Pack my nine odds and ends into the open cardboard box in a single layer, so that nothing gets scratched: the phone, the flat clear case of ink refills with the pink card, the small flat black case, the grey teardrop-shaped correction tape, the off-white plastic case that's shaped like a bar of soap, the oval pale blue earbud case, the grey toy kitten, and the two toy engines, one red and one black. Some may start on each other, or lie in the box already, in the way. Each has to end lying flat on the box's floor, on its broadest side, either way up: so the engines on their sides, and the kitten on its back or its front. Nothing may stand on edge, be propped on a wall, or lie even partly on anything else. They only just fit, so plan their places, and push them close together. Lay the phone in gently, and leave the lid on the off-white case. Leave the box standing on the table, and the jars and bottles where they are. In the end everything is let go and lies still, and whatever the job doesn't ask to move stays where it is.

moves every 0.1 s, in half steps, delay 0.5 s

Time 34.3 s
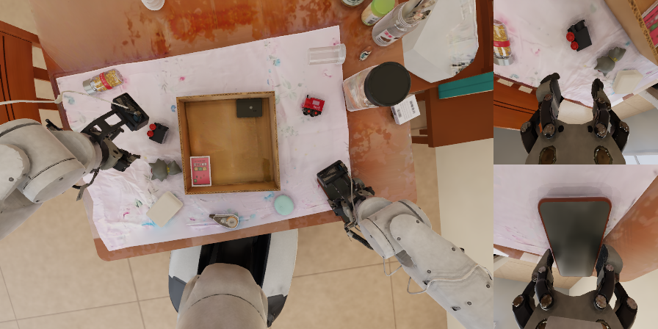C597 R571679209498600503582500557083e616577156 L428655242503600500567498425056e373580185

R501496504
R501496504
R501496504
hold
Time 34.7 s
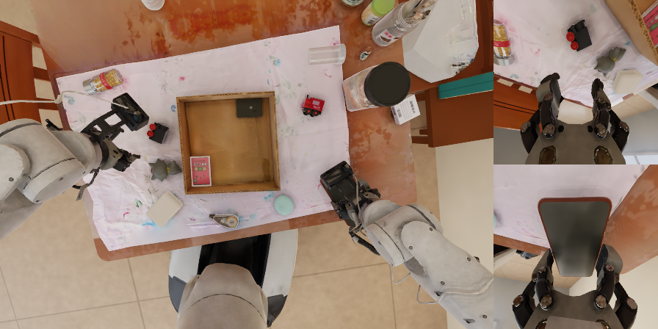C597 R571674209498600504582500557083e617575155 L428655242503600500567498425056e373580185

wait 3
R469478509500486500490
R436458520500474500490
R406440532502464502490
R402434533502460502490
R411446529502464500490
R423462526502470500490
R431472523500472500490
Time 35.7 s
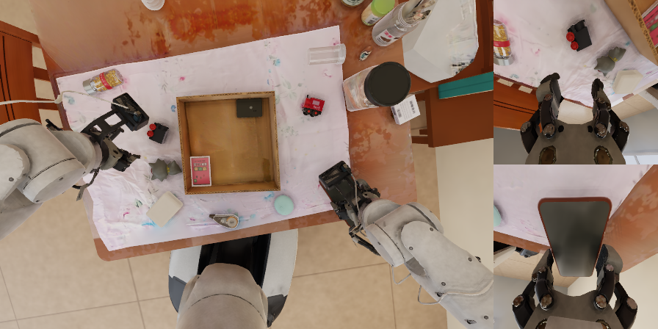C597 R568671210498600503579500561083e616575157 L428655242503600500567498425056e373580185

R431482524500472500490
R429492525500470500490
R432498520500474500490e451482554
R432498520500474502490e447478552
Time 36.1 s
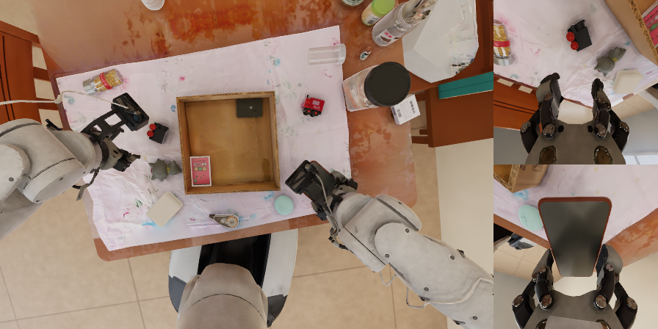C597 R550660216497600503562500579083e610573169 L428655242503600500567498425056e373580185

R433496524502470500490
R435498522502474500490
R432498520500474500490
R430498521500472500490
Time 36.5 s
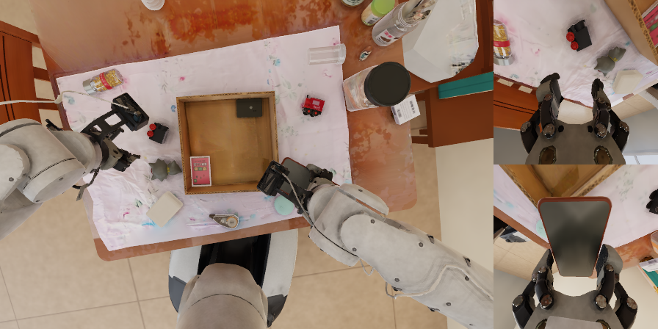C597 R536657220496600501545500589083e602573179 L428655242503600500567498425056e373580185

R432498518500474500490e435482538
R432500518500474500490e432480534
R433498524502472498490
R448498518502480500490
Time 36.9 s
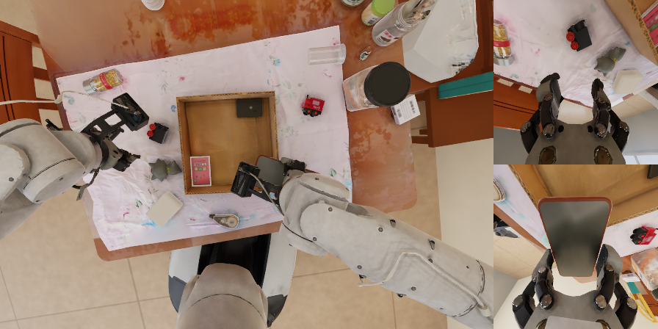C597 R522656225496600501525500597083e590570190 L428655242503600500567498425056e373580185

R455500513502484500490
R454502515500482500490
R457508510500484500490e453492513
R467516507500488502490e463494510
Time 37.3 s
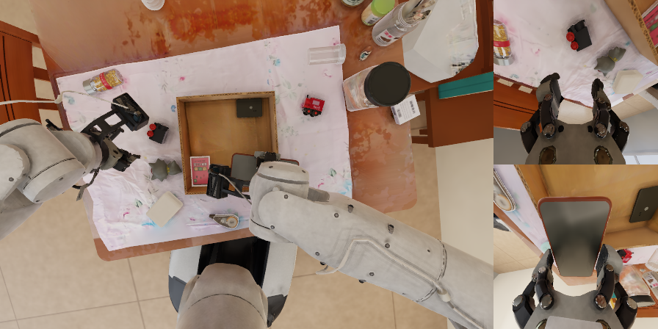C597 R508656229496600500505500600083e578568196 L428655242503600500567498425056e373580185

R486518504500494500490
R496516501
R500534498
R497552496
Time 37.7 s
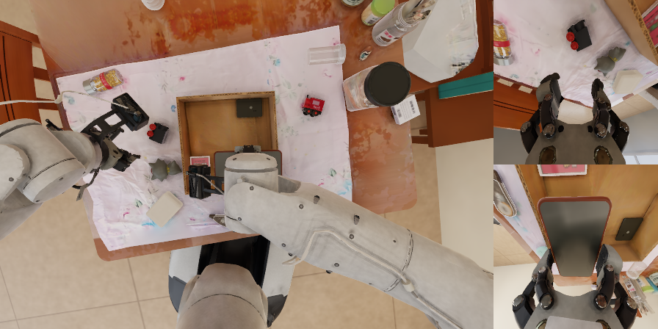C597 R500656232496600500495500600083e570568199 L428655242503600500567498425056e373580185

R499562494
R497558494
R497538494
R497530494
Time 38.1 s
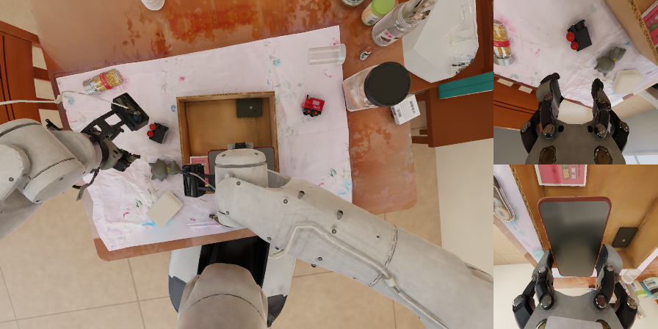C597 R498660233495600500492499600083e566569200 L428655242503600500567498425056e373580185

R497530496
R497532494
R497528494
R497518496
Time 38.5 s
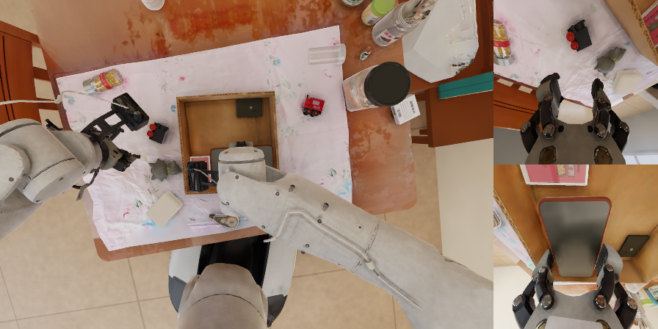C597 R498669233495600500492500600083e564573199 L428655242503600500567498425056e373580185

R497514496
R495514497
R497518494
R499514496
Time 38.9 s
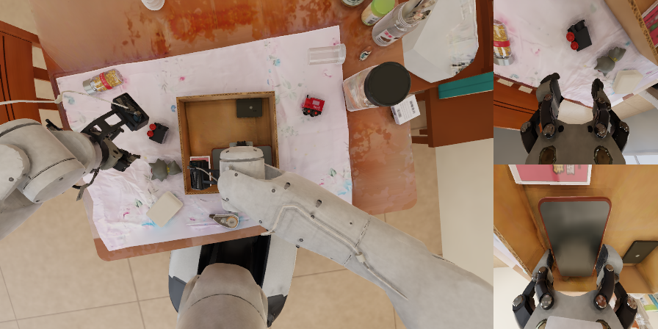C597 R498674233495600500492500600083e562576199 L428655242503600500567498425056e373580185

R503510495
R502508498
R499510496
R499508496
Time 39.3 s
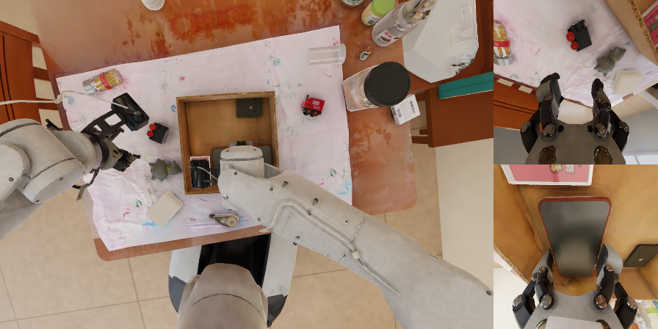C597 R498677233495600500492500600083e562578199 L428655242503600500567498425056e373580185

R497506496
R497504496
R497504496
R497502496
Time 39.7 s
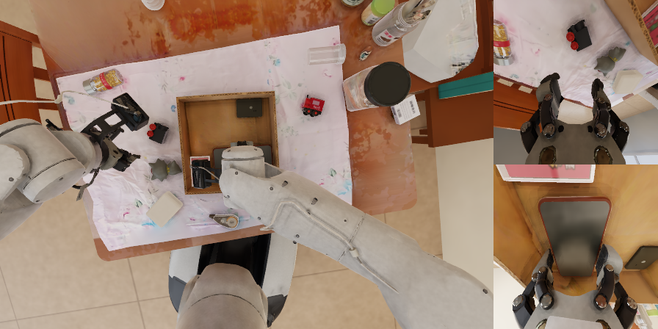C597 R498678233495600500492500600083e562578199 L428655242503600500567498425056e373580185

R497502496
R498502498
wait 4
R500500500500500500514
R500500500500500500506
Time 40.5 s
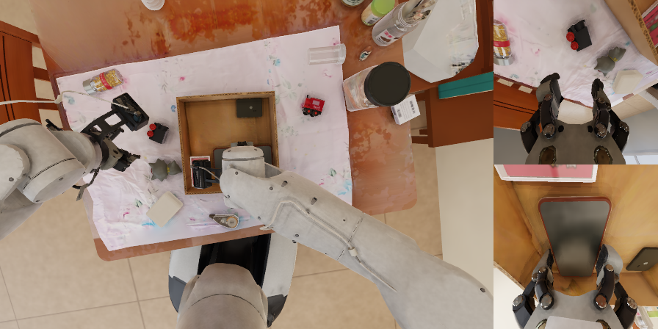C597 R498679232495600500491500600083e561579199 L428655242503600500567498425056e373580185

hold
hold
hold
hold
hold
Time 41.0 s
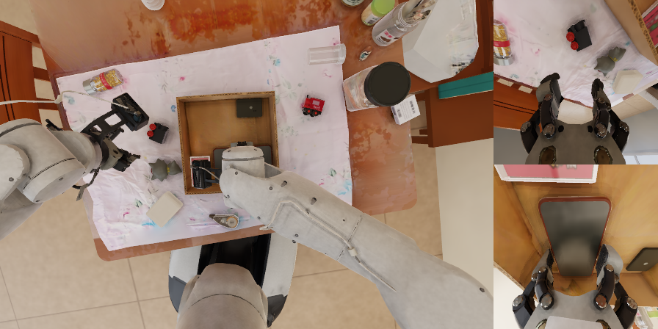C597 R498679232495600500491500600090e561579199 L428655242503600500567498425056e373580185

R500468500
R500434500
R499438533
R499460559502498500500
R500490565502498498460
R496508557502500500460
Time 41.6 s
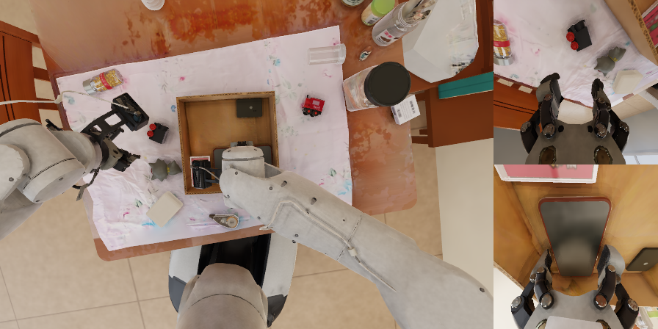C597 R498678232495600499491500600088e561578199 L428655242503600500567498425056e373580185

R496520543500500500460e469528497
R499522533500500500460e471528496
R497522519500502500471
R498520510500502500486
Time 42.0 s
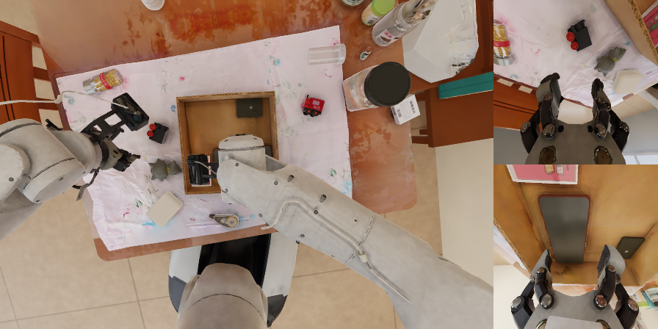C597 R498669240496600499489500599076e560575200 L428655242503600500567498425056e373580185

R500516502
R502512500
R502512498
R500514498
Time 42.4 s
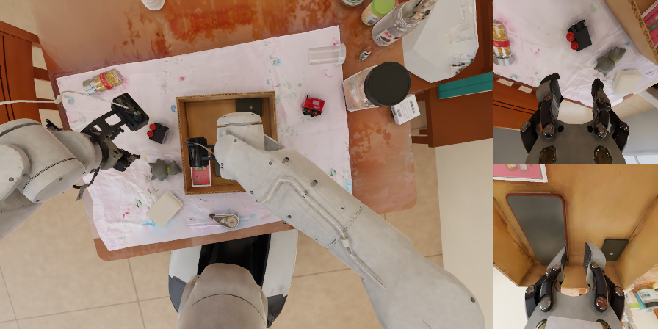C597 R497673248496600500489499599019e554578199 L428655242503600500567498425056e373580185

R499514496
R501514494
R503510481
R504504471
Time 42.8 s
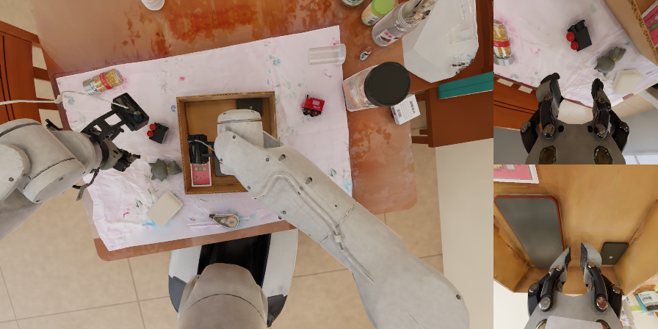C597 R497675248496600500490500599017e552580199 L428655242503600500567498425056e373580185

R505502469
R505500469
R506500475
R505500481
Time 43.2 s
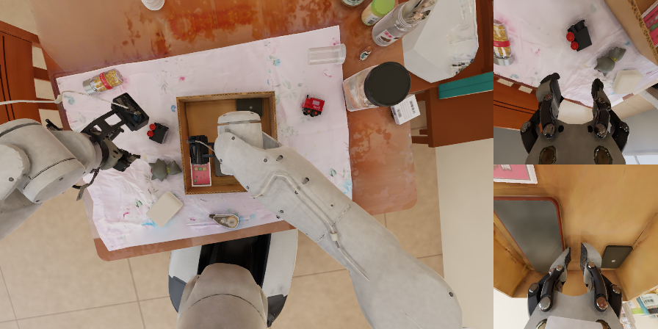C597 R497677246495600500490499599017e553580199 L428655242503600500567498425056e373580185

R505492493
R504484499
R503472506
R501464510
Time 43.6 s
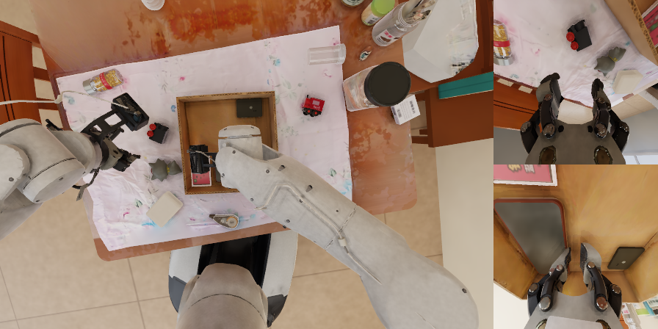C597 R497677241495600500490499599016e556580199 L428655242503600500567498425056e373580185

R503476508
R503490504
R504498501
hold
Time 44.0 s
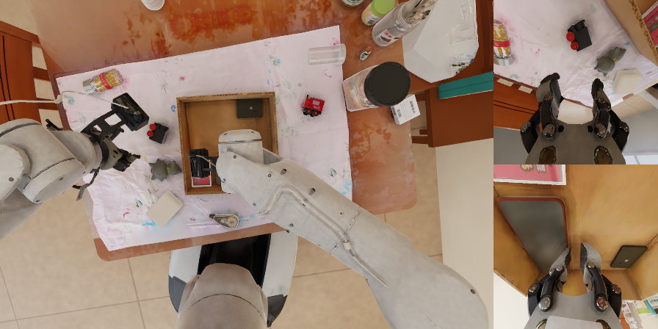C597 R497675240496600499489500599016e558579199 L428655242503600500567498425056e373580185

hold
hold
hold
hold
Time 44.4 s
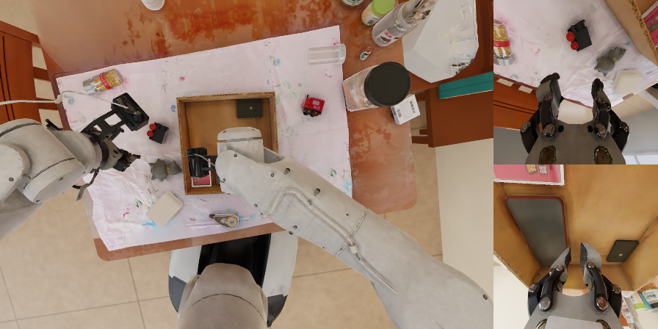C597 R497672241496600500489500599016e559577199 L428655242503600500567498425056e373580185

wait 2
R518482510500502502540
R535464521499506504540
R549452533501510504537
R551452533501510504518 Le495482505
R551452531501510504507 Le495478507
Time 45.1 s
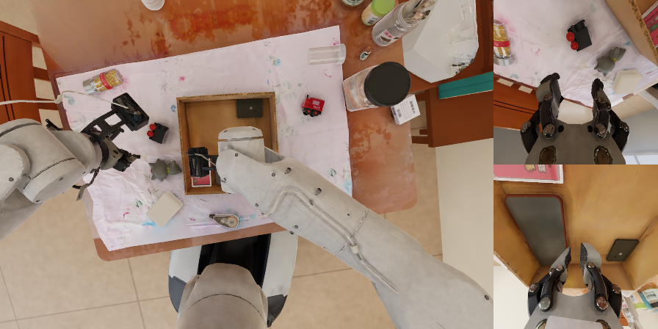C597 R498672241496600500490500599016e560576199 L428655242503600500567498425056e373580185

R534466523500508502500
R538480527500508502500
R551486531501510504500
R567484541503514506500e539504488
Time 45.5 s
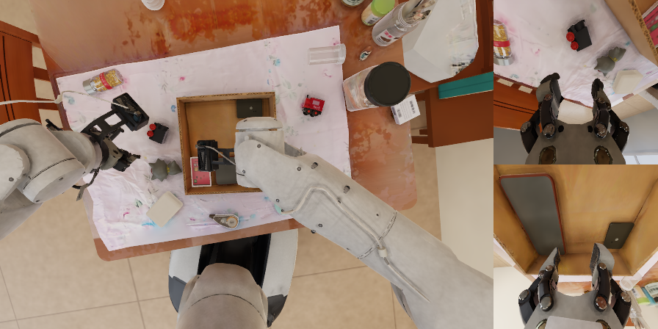C597 R505665245493600499494500600061e565573199 L429655242503600500567498425056e373580186

R540488526501508504500e525506490 Le497478507
R540504524501508504500 L510502488500506500500e497478507
R549512529499510504500 L517502481502512500500
R568516536501514504500 L530502473500514498500
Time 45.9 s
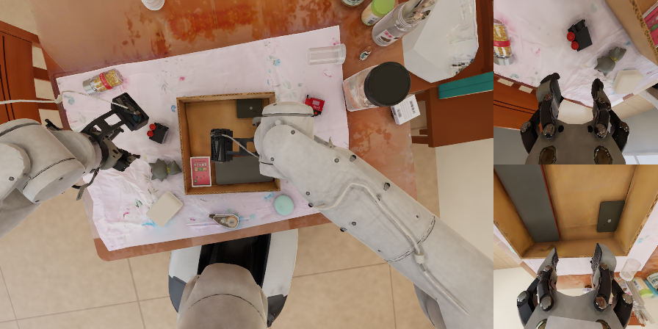C597 R515659251491600500501500600065e572570198 L428655242502600500567498425056e373577186

R544510526501510504500 L519502481500508500500
R544516524501510504500 L532504469500514500500
R549520529501510506500 L548506454498522500500
R566524535499512504500 L560508442498526498500e511500519
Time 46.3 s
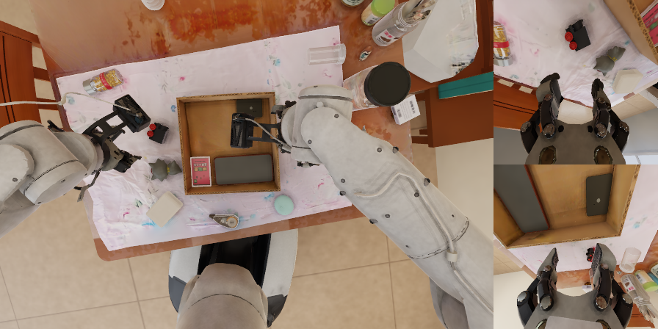C597 R525658257488599501507500600065e577571196 L430655240503600500564499423056e373575187

R546518523498510502500 L543506461498518498500e508492515
R531514520500508502500 L541504464500518500500
R525514517501506504500 L550504456500522500500
R535516521500508502500 L560506442498526498500
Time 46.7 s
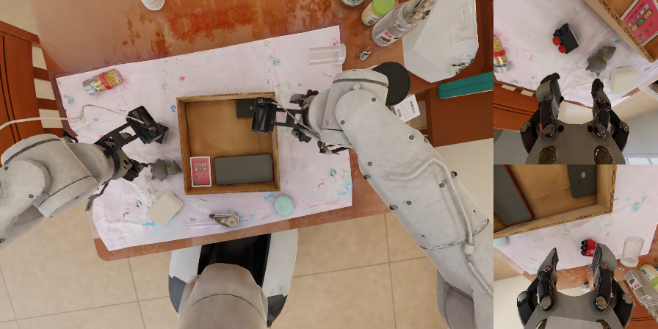C597 R534660263485599503513499599065e578572195 L436655234502600500556499417056e373576188

R524512513 L540506460498518498500
R507506505 L538506460498518500500
R496504501 L546506453498522500500e523500529
R496504499 L560506442498526498500e530500536
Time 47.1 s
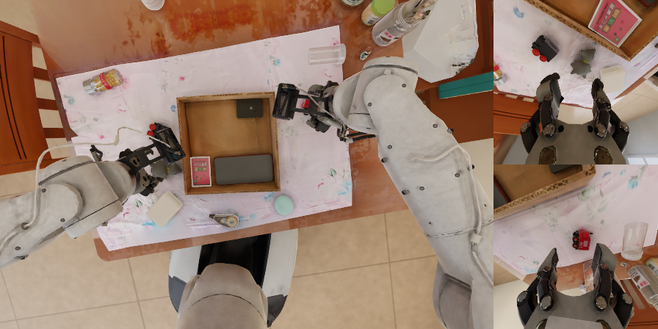C597 R543663268483598504519500598065e578574195 L445656226502600500543499410056e376577191

R498504498 L539504464500518500500
R498502498 L539504462500518500500
Re498488502 L546504455500522500500
Re499486504 L558506443498526500500e544504540
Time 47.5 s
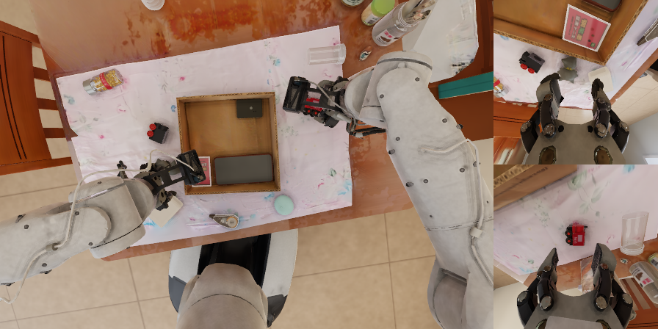C597 R546664270483598504522500598065e577575195 L454658218503600499530498405056e379580194

L538504460498518500500e534488537
L535508462498518500500
L542512457500522500500
L553516446498526500500
